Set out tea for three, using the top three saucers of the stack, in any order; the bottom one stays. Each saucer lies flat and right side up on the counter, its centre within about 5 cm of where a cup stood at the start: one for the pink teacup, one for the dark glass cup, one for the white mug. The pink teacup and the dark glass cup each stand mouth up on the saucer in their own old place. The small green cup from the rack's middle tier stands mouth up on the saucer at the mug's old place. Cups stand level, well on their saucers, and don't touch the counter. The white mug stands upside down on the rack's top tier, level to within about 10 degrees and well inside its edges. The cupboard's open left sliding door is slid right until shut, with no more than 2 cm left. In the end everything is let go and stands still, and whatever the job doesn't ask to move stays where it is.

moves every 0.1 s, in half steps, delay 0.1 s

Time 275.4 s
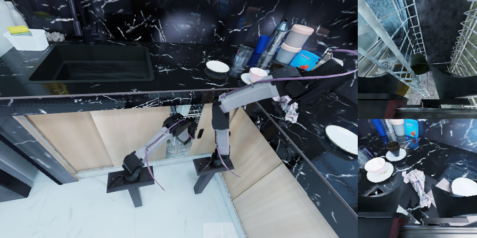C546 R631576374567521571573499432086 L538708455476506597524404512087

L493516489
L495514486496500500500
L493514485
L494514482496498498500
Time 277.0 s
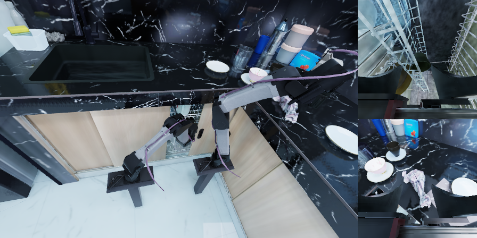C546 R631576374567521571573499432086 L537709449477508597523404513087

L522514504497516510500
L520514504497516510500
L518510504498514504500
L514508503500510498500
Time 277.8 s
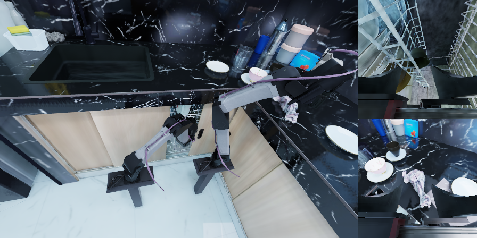C546 R631576374567521571573499432086 L541708449484507598525404511087

L506512501
L506514501
L506514501
L508514501
L506514501
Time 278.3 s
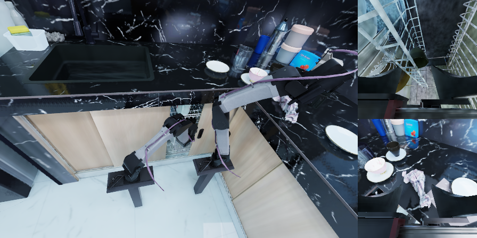C546 R631576374567521571573499432086 L541707449485507599523403510087

L504516500
L500518498
L498518498
L496516498
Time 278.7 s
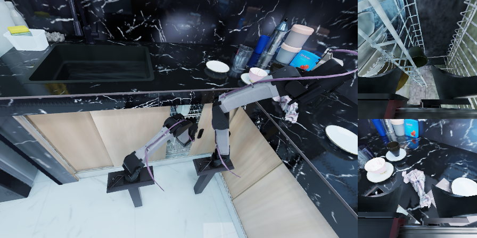C546 R631576374567521571573499432086 L542708450486507599522403510087

L498508498
hold
hold
hold
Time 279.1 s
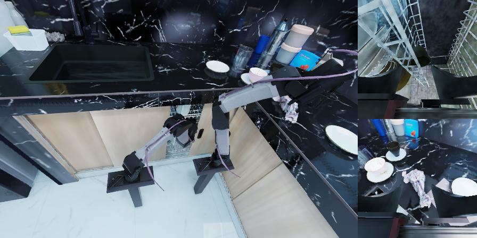C546 R631576374567521571573499432086 L542709449486507599522403510087

L499498494500500498500
L499498488500498496500
L498498474501500492500
L498500460501500488500
L498504452501508486500
L498498452500514482500
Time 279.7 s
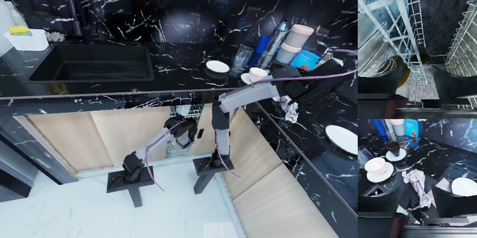C546 R631576374567521571573499432086 L543709446488507599517402509087

L496494462500516482500
L503490468501518484500
L508482481501512488500
L509480489499508492500
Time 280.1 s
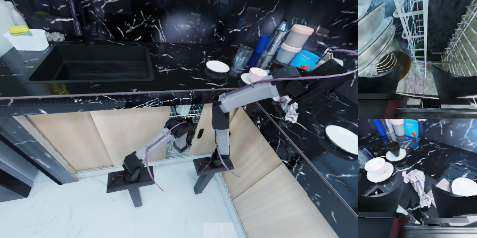C546 R631576374567521571573499432086 L541711440495507600510401507087

L505472493500504496460
L503468494502502498460
L502458496502502500460
L504448498502500500465
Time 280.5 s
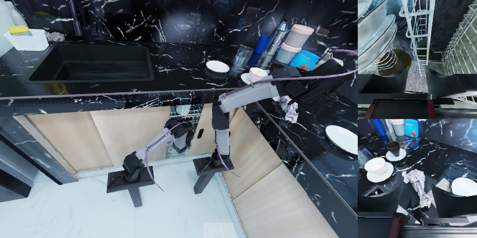C546 R631576374567521571573499432086 L541712439497508600509401508043

L504442498504500498473
L504440500504500500490
L502444500504496498500
L502446500506492497500
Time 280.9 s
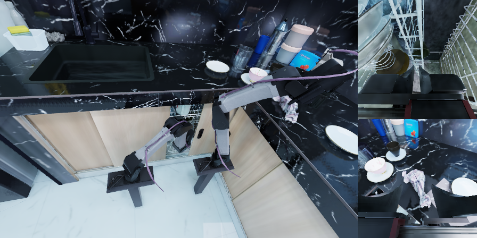C546 R631576374567521571573499432086 L541708439497507600508401508013

L502446504509484493500
L501446508511476489500
L501444514513474489500
L497454510511476489500
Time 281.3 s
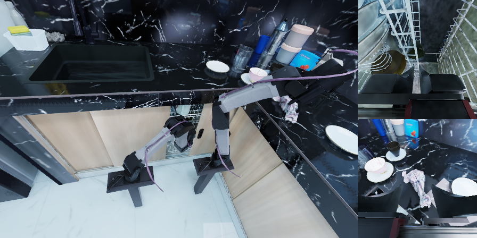C546 R631576374567521571573499432086 L542705439493505600506400506013

L491472511505482493500
L487484513502486498500
L488490521500490500500
L486494525498490500500
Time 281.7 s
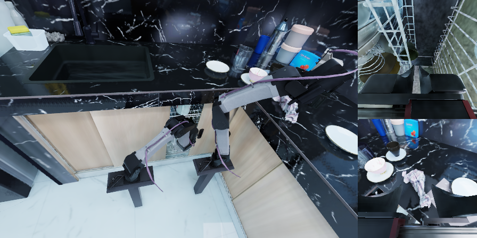C546 R631576374567521571573499432086 L543700442484501599501400501013

L488496521498492500500
L482496524500492500500
L480498524500492500500
L480502526498492500500
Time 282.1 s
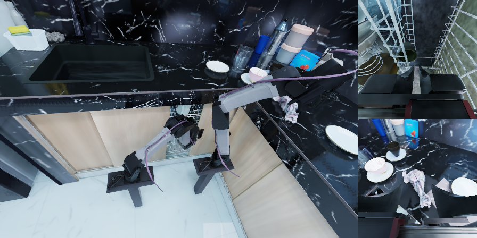C546 R631576374567521571573499432086 L544699444483501599500400501013

L482508522498492502500
L482508520498494502500
L482508520498494502500
L483508516496494502500
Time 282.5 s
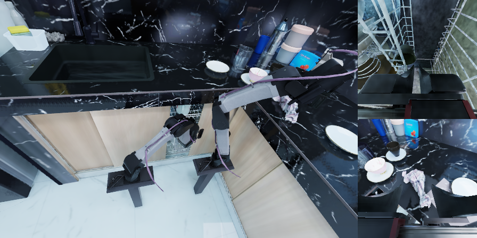C546 R631576374567521571573499432086 L543698447481501598499400500013

L485506513496494502500
L487506507
L489502507
L489502507
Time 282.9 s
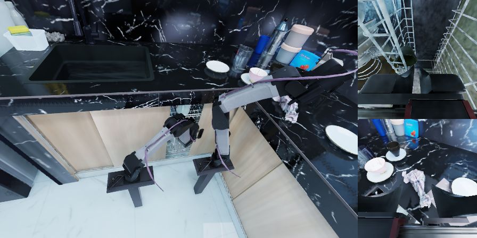C546 R631576374567521571573499432086 L542699448481501598500400501013

L489502507
L488500505
L490500503
L494500501
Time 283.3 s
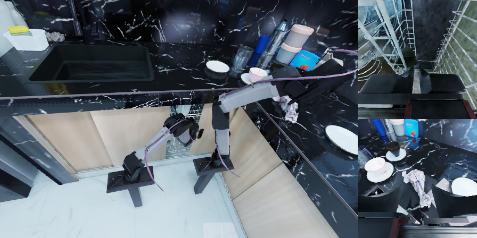C546 R631576374567521571573499432086 L541699449480502598500400502013

hold
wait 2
L498500502
L499500506
L497500510
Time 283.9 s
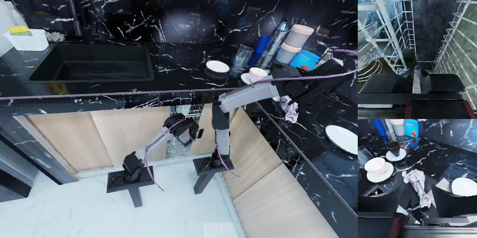C546 R631576374567521571573499432086 L541700449479502598501400502013

L497498514
L498498518
L500498518
L501502514
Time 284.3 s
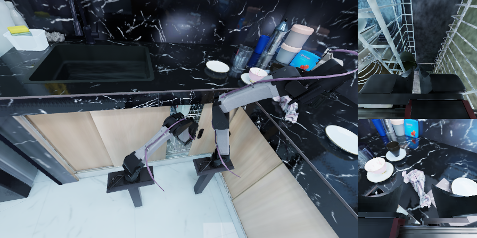C546 R631576374567521571573499432086 L539699451477502597500400502013

L505504512
L509506505
L508508503
L508508501
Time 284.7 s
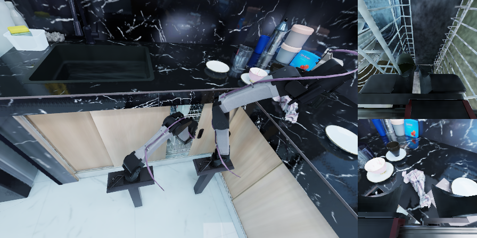C546 R631576374567521571573499432086 L538698453476502597500400502013

L508508501
L508508501
L508508501
L506508499
L504508500
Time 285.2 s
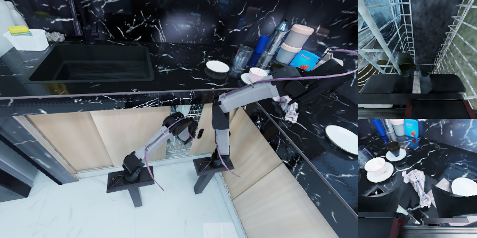C546 R631576374567521571573499432086 L539698453477502597500400502013

L502508500
L500506500
L498506498
L498506498
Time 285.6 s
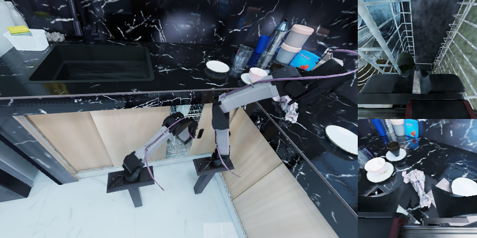C546 R631576374567521571573499432086 L540699453478502598499400501012

L498506498
L498506498
L498506498
L498506498
L498506498
L498508498
L498508498
L498508500
L498510500
L498510500500500502488
L498508500500500502488
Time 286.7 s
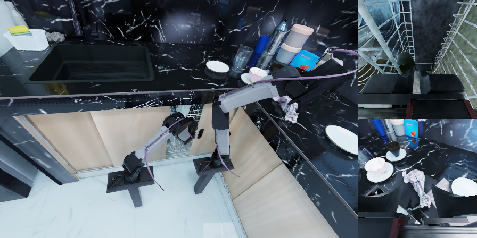C546 R631576374567521571573499432086 L540699453479501598499400501009

L498502500500500502495
L498502500498500502495
L498502500498500502495
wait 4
L500500498
L500498496
L501496492
L501496486
L502496480
L504496476
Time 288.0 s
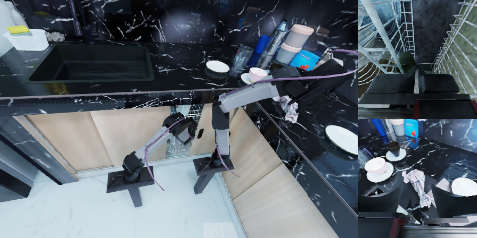C546 R631576374567521571573499432086 L540699453479501598499400501005

L506494477
L506494477
L506494475
L506494477
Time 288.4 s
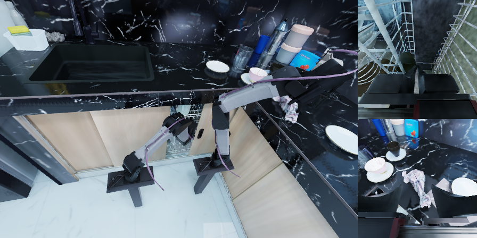C546 R631576374567521571573499432086 L539700452480501598499400501005

L506496479
L506494481
L506494481
L506494481
L506494481
L505494486
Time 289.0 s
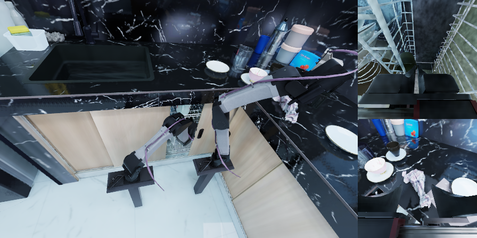C546 R631576374567521571573499432086 L539700451480501598499400501005

L503494492
L501494494
L502494496
L500494498
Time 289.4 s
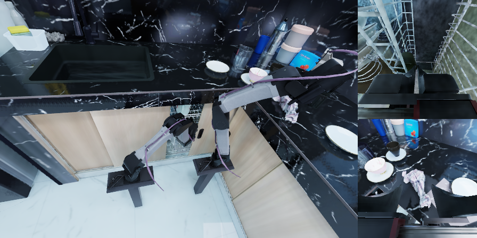C546 R631576374567521571573499432086 L540700449479502598500400502005

L500494500
L500494502
L500494502
L500494502
L500494502
L500494502
L500494502
L500496502
L500496502
L500494502502498500514
L500496502502498500512
L500496502502500500510
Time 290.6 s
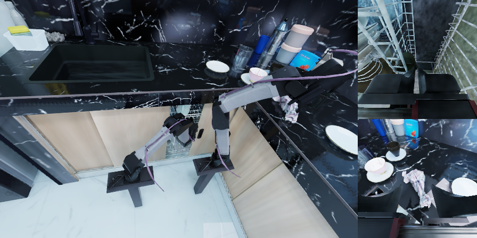C546 R631576374567521571573499432086 L540700449478502598500400502011

L502496502
L504496504
L502496504
L504498502
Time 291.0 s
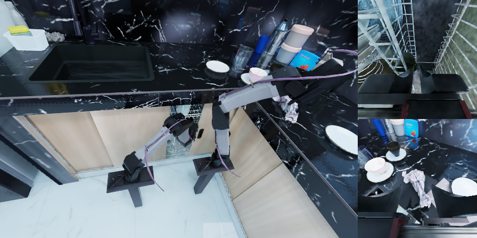C546 R631576374567521571573499432086 L540700449478502597501400502016

L504500502
L504504504
L503508506
L503508508
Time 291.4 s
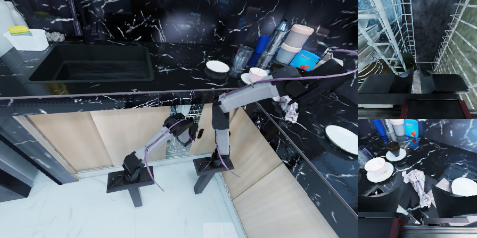C546 R631576374567521571573499432086 L540699449478501597501400502016

L505510510
L505510512
L503510512
L503508510
L501508510
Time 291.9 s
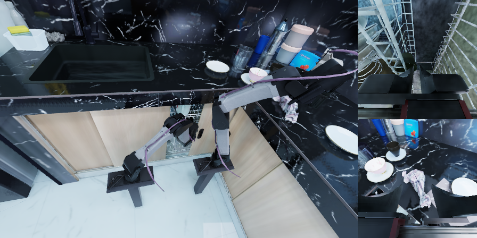C546 R631576374567521571573499432086 L540699449478501598501400501016

L501508510
L501508510
L499508506
L496510504
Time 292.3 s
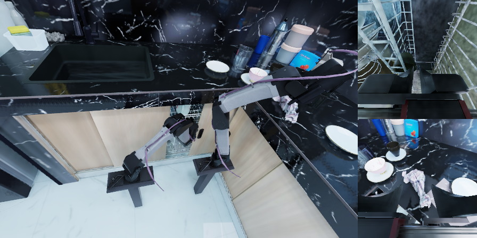C546 R631576374567521571573499432086 L541699450479501598500400501016

L496510502
L496510500
L496510500
L496510500
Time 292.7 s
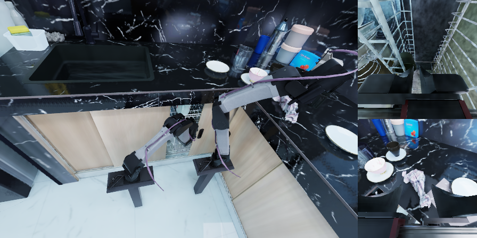C546 R631576374567521571573499432086 L541699450479500598500400500016

L496510500
L496510498
L496510498
L496508498498498502492
L496506498498498502492
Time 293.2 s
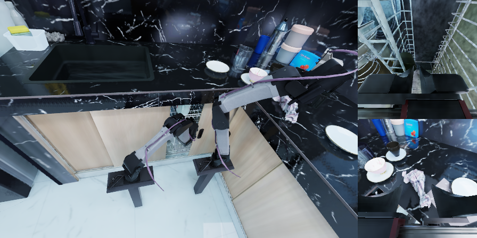C546 R631576374567521571573499432086 L541699450479500598499400500016

L496502498
L496498498
L496498498498498500491
L498498498498498500491
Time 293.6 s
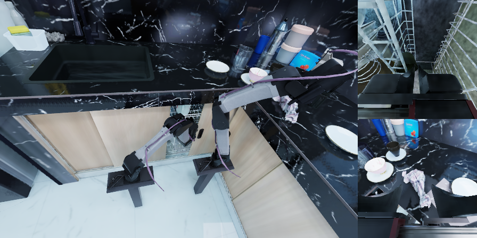C546 R631576374567521571573499432086 L540700451479501598499400500008

L502496498498500500493
L508496495498502502494
L508496495498502502494
L506496495498502502494
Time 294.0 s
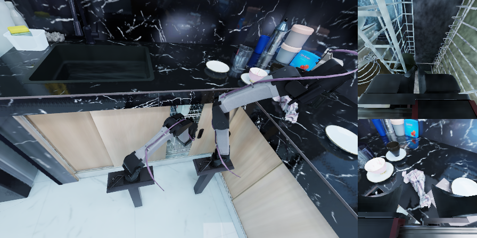C546 R631576374567521571573499432086 L539700451477501597498400500006

L508494495
L507494493
L507490491
L505486489
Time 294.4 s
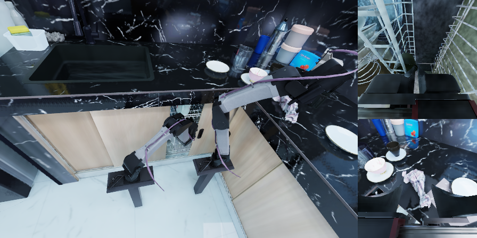C546 R631576374567521571573499432086 L539700451477501597498400501006

L505482489
L503478492
L503474492
L503470494
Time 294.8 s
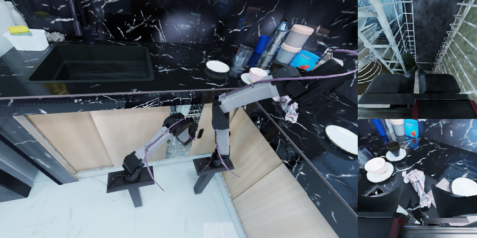C546 R631576374567521571573499432086 L540700451479502598500400502006

L501468494
L501466494
L501466494
L502468496506498497494
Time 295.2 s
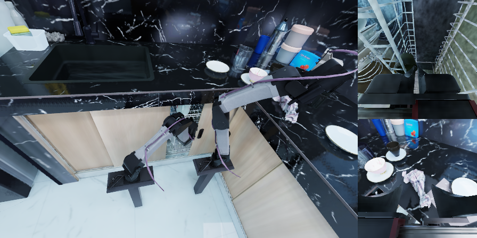C546 R631576374567521571573499432086 L540700450480503598501400503006

L502468496506496497494
L502470496504496498494
L502470496504496498494
L502470498506496497494
L502472500506498495494
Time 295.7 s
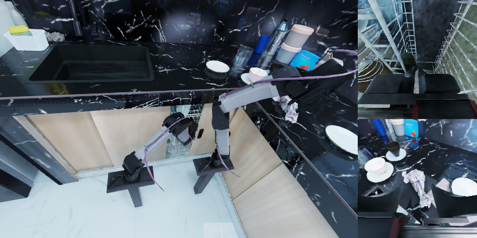C546 R631576374567521571573499432086 L540700450479503598502400504006

L502474502506498495494
L504474502505500493494
L506476503505500493494
L508478503505502493494
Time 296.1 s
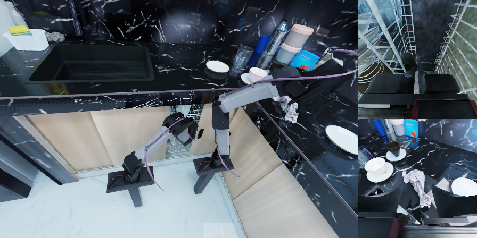C546 R631576374567521571573499432086 L539699449477503597503400504006

L508482503504502496494
L508488503
L506492501
L506496501
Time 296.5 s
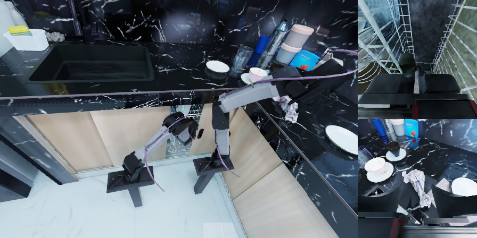C546 R631576374567521571573499432086 L539697450477502597501400502006

L504498502
L504498502
L502498502
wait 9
L500494500
L500490500
L500478500504502500494
L500472500
L498470498504502504494
